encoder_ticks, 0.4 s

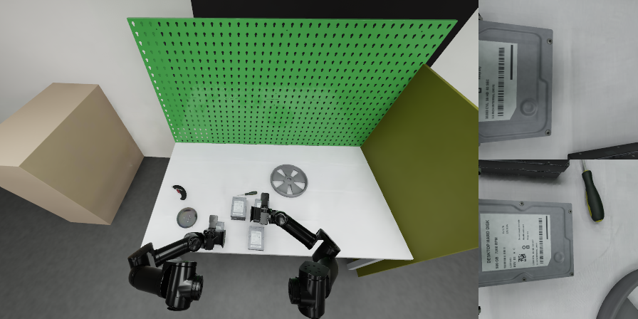R joints -34 -35 57 -107 -111 31 -80, 447 -107 107, 43 -3 -90, -8 -100 0, 108. L joints -11 60 -56 -122 95 22 61, 328 193 22, 42 -2 -91, -5 -100 0, 99. Camera -51 15 1299, 62 3 -79, 4 -100 0
1656,1648,2701,832,788,2395,1135,108,1924,2732,1414,658,3129,2294,2745,99

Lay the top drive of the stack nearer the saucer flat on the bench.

1619,1638,2740,846,768,2377,1149,108,1928,2718,1407,682,3112,2287,2729,69
